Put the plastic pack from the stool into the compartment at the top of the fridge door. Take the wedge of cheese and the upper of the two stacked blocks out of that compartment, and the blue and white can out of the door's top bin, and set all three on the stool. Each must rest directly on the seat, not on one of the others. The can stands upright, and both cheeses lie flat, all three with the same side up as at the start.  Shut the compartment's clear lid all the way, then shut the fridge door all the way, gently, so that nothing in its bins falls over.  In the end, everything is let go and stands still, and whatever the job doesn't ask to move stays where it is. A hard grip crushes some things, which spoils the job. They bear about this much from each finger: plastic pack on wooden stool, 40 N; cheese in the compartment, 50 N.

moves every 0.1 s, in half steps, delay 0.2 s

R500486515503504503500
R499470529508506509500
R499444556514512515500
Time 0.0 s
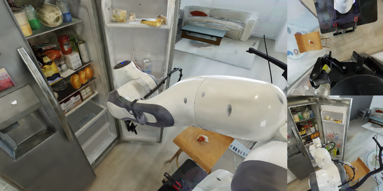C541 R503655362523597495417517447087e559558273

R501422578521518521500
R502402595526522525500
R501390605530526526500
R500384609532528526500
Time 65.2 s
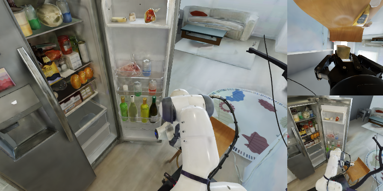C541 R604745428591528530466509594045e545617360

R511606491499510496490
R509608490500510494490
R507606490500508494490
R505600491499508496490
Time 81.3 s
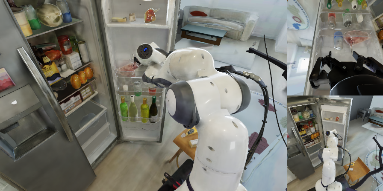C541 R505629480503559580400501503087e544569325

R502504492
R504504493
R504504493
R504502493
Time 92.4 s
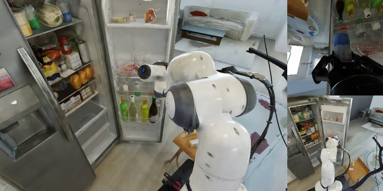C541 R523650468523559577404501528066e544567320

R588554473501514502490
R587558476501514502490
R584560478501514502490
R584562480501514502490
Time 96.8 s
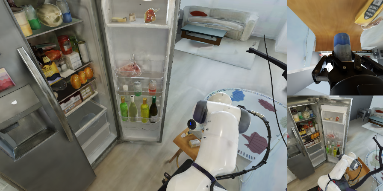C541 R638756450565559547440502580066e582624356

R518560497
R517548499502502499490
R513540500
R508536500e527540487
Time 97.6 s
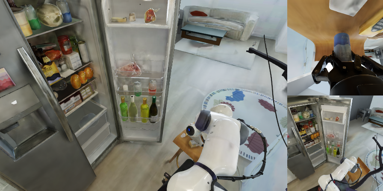C541 R640772450566559547443500582066e587640355

R506518495
R504522495
R502518494e521518488
R502514494e521514488
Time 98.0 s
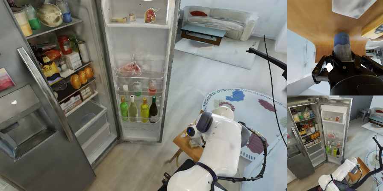C541 R641774450566559546443500582066e589643355

R504510493
R507506492
R504502493
R502502494
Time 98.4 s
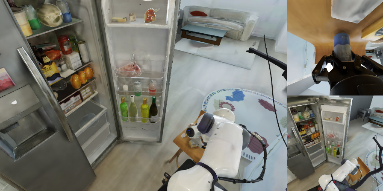C541 R641776450566559546443500582066e590645354

R500502494
R500502494
R498502493
R497500495
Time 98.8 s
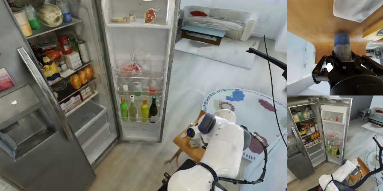C541 R642776450566558547442500582066e591645353

R497498495
R499498498
R499498498
R501496498
R501496498
R501496498500500500522
R501496498500500500522
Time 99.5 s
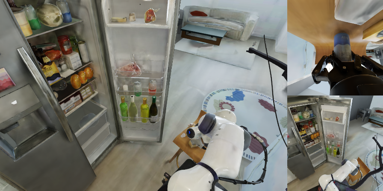C541 R641777449566558547442500582066e591645353

R500494500500500500522
R497496497499500502515
R492484491498500501507
R487470488
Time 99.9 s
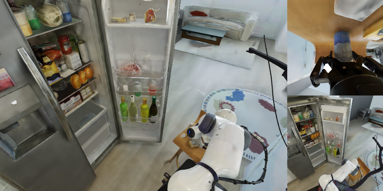C541 R642775450567558547442500582084e591644353

R482436484e513422491
R479408481e514394488
R474384477
R471372472
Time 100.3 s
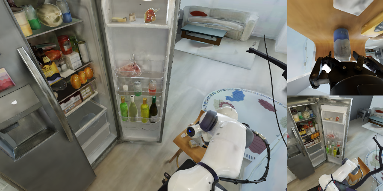C541 R641770450567558547442500582087e592638353

R461366471498498501500
R453364471497496503500
R436366476494494505500
R424368481494490505500
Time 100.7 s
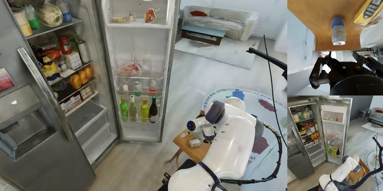C541 R636752450565557549440499580087e592621350

R411374491492486506500
R403380497491484508500
R398384504493482508500
R395384509493482508500
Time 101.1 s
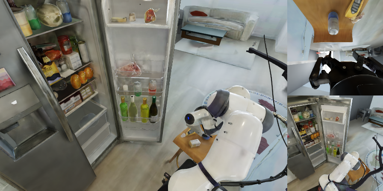C541 R625731450562558553435500576087e588602346

R396384512493482508500
R395382514493480508500
R396382518493480508500
R398380519493480508500
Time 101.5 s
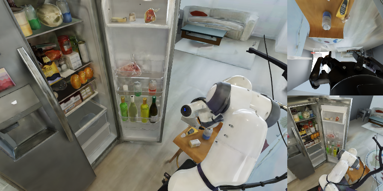C541 R609714452554561558427501568087e581589339

R399380523493480508500
R396378525495480509500
R396378526495480509500
R396378526495480509500
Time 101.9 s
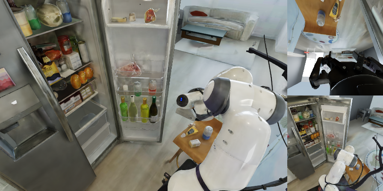C541 R593696455546564561419502559087e574579332

R397376529495478509500
R396374531497478510500
R396374533497478510500
R395372535497478510500
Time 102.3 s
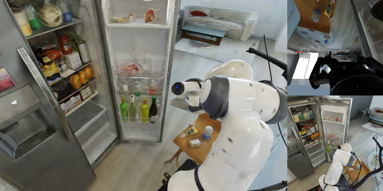C541 R578679458539567563413503550087e568571325

R393372534497478510500
R393370536499476510500
R399372544499476510500
R406372553499476510500
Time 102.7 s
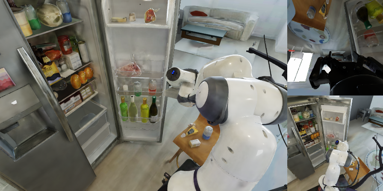C541 R562662460530571564408504539087e563567319

R428388572500478508500
R446404586500480508500
R466426605500482508500
R477444621498484512500
